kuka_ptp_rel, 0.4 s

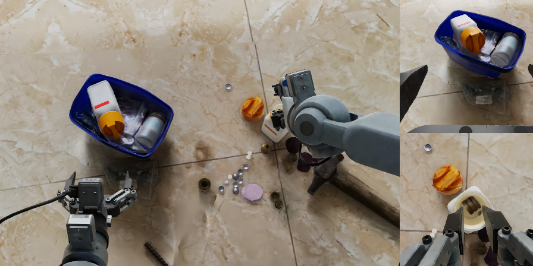R joints -8 49 -64 85 108 -22 43, 516 -180 118, 37 4 -93, 10 -99 0, 22. L joints 91 -70 -26 -114 -17 29 -5, 423 213 213, 80 -12 -59, -14 -99 1, 101. Camera 104 67 1436, 29 -5 -96, -15 -99 0

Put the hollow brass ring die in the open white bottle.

R: PTP_REL {A1 1.26, A2 -3.14, A3 0.50, A4 7.42, A5 2.53, A6 -1.55, A7 4.68}
R: GRIP(32.8)
